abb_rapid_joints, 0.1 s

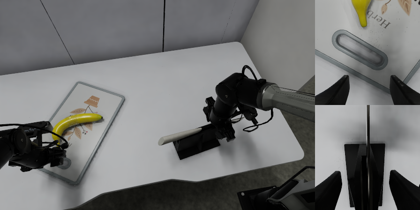R joints 21 92 -51 -5 56 105, 242 -212 96, 0 -8 -100, -99 -16 1, 59. L joints 6 83 -37 2 44 6, 224 319 79, 7 -2 -100, 0 -100 2, 53. Camera 14 22 700, 49 -9 -87, -17 -98 0
T_ROB_R: MoveAbsJ [21.3,91.8,-51.4,-5.3,55.6,105.0], vmax, fine, tool0;
T_ROB_R: g_MoveTo 59.1;
T_ROB_L: MoveAbsJ [5.6,83.0,-36.9,1.9,44.4,5.8], vmax, fine, tool0;
T_ROB_L: g_MoveTo 53.1;

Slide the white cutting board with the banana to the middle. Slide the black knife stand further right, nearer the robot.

T_ROB_R: MoveAbsJ [21.3,91.8,-51.4,-5.4,55.6,105.0], vmax, fine, tool0;
T_ROB_R: g_MoveTo 60.0;
T_ROB_L: MoveAbsJ [6.2,81.2,-34.4,4.7,42.7,-8.3], vmax, fine, tool0;
T_ROB_L: g_MoveTo 52.4;
